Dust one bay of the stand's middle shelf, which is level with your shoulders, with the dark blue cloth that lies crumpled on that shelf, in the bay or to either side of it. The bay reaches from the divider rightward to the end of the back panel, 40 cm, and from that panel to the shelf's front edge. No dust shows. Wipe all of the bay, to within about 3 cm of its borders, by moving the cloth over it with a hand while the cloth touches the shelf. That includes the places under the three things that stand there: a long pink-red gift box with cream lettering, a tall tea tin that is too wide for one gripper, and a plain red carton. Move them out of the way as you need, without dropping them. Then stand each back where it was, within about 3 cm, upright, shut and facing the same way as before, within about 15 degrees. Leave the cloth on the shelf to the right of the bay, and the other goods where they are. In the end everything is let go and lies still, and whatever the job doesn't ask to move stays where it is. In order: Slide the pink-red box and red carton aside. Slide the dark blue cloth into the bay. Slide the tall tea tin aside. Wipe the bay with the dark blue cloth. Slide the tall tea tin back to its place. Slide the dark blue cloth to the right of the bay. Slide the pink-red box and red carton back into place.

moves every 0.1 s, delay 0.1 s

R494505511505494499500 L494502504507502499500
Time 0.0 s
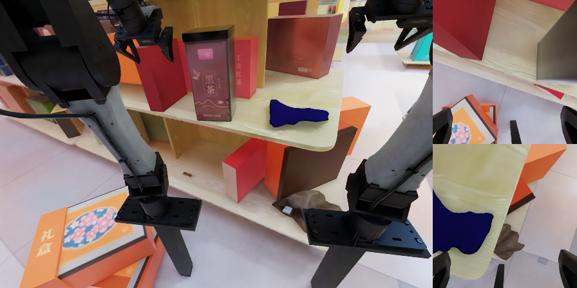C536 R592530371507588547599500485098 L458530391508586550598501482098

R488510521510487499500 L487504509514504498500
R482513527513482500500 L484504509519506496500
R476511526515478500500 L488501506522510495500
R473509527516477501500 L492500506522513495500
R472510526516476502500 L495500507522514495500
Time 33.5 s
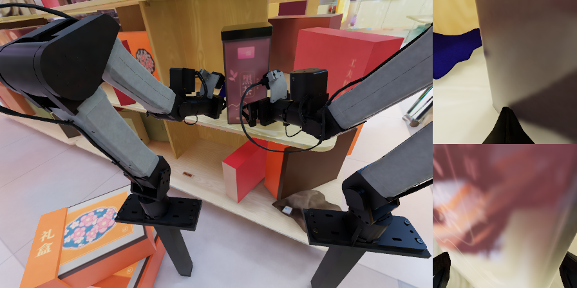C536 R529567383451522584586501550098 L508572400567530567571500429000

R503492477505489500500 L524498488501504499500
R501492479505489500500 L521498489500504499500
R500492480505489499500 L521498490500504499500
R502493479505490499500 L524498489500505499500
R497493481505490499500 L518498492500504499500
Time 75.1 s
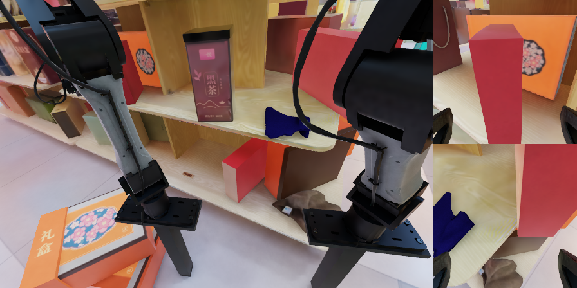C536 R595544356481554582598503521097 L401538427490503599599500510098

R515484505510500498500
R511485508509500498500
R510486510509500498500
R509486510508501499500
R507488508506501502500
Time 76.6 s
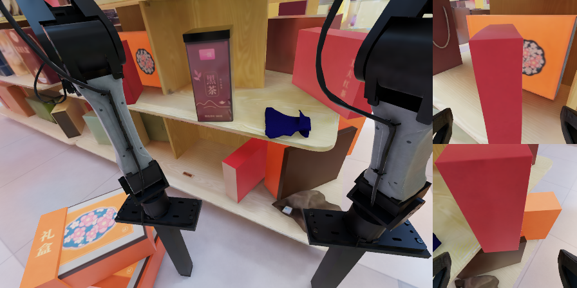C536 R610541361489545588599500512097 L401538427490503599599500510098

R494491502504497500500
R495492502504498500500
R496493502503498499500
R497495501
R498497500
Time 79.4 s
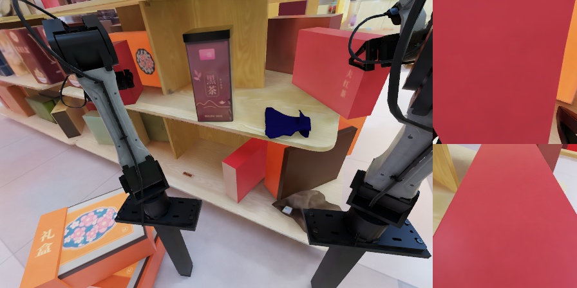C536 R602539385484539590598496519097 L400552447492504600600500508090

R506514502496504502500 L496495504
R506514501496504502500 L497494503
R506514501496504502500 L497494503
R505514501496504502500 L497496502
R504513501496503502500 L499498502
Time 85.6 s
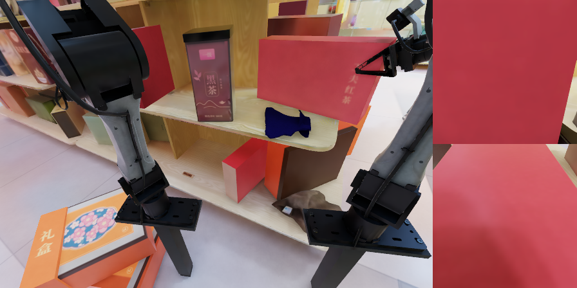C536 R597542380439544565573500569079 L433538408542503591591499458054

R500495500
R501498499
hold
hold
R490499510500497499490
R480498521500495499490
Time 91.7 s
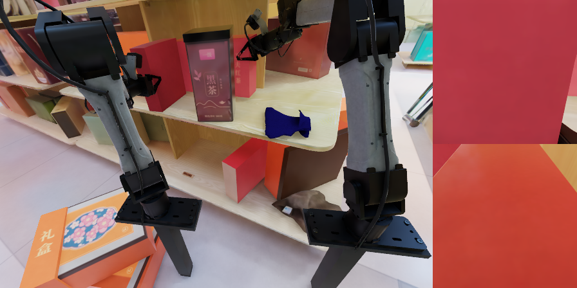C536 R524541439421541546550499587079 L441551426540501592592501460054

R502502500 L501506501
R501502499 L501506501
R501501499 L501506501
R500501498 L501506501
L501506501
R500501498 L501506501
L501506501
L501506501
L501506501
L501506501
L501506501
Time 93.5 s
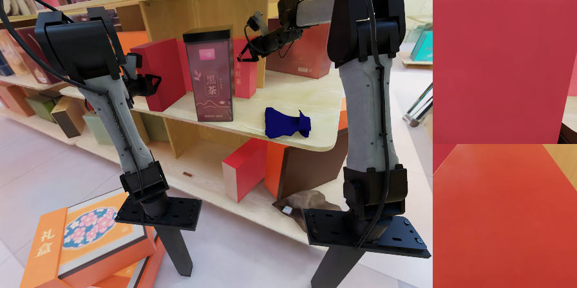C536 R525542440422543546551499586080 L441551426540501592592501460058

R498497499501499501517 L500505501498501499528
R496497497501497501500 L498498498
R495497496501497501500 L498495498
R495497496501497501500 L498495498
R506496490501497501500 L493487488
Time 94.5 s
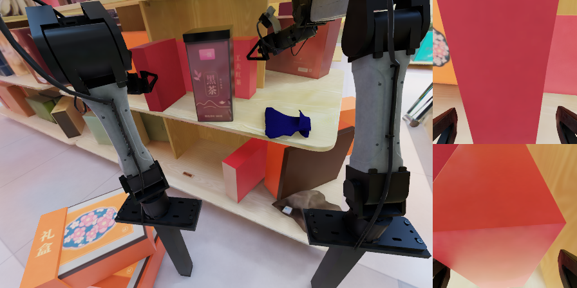C536 R535540435423542549553499585097 L437546418539503592592498461090

R515503487499497500500 L496491477
R515504486499497500500 L494488476
R512501491 L498488482502502503500
R509501492 L499490486502502503500
R507502491500497500500 L498490487502501503500
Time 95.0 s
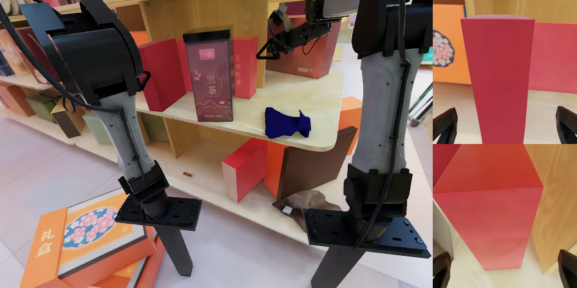C536 R542539431423542548553499585097 L434543411540504592592496460090

R508503492 L496488487503501503500
R508503493 L497487488503501504500
R507502494 L498488490503501503500
R506502493 L498486491503501504500
R506502494 L497485491504501504500
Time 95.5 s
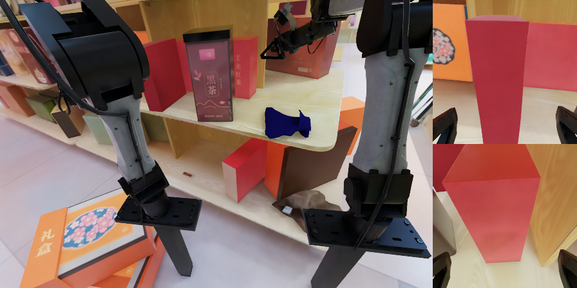C536 R545539429423542548552499585097 L433542407540504591591494460090

R506502494 L497484491504501504500
R503503495 L498485494504501505500
R501504496 L499486496504501505500
R499504497 L499488497504500505500
R499504498 L499489497504500504500
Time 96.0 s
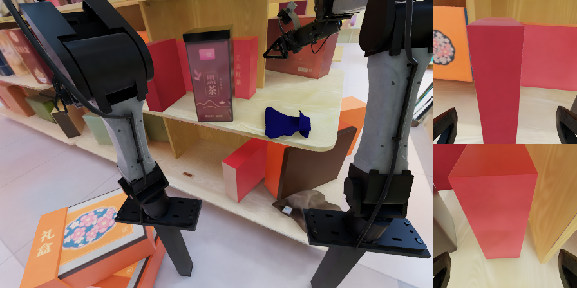C536 R547539428423542548552498585097 L433541405541504591591495459090

R500504498 L498489498503500504500
R500504498 L498490498503500504500
R500503498 L499490498503500503500
R500503499 L500494499
R500503500 L500497500
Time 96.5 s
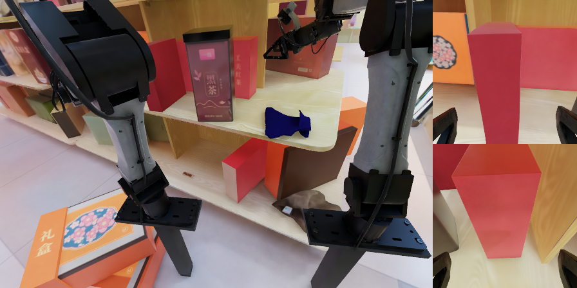C536 R547539427422542547551499586097 L432539405541503591591498459090

R500503500
R500503501
R500502501
hold
hold
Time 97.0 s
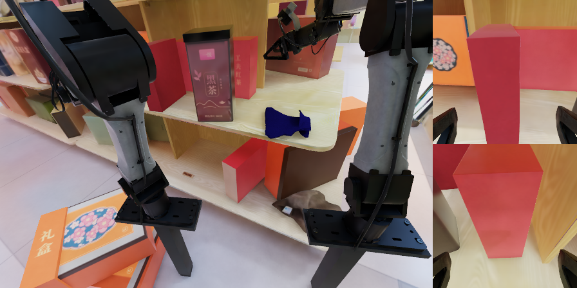C536 R547539427422542546551499586097 L433538404541503591591499459090

hold
hold
hold
hold
hold
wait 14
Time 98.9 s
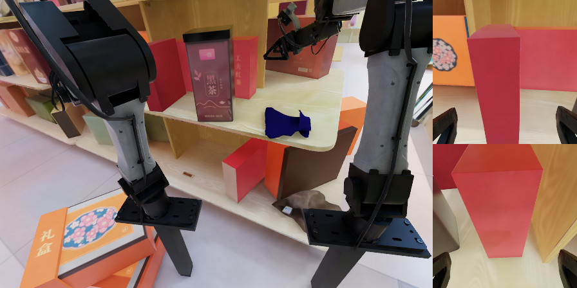C536 R547539427422542546551499586097 L433538405541503591591499459090

done
